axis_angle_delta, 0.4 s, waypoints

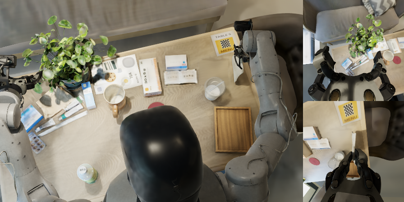R 512 -483 164, 22 -4 -97, -22 -98 -1, 8. L 559 359 381, 80 -18 -57, -24 -97 -3, 121. Camera -34 44 1607, 29 -7 -95, -24 -97 0

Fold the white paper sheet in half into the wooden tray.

right position: -6.1 0.3 1.9; rotation: -0.58 0.02 -0.82 0.9; gripper: 0.0
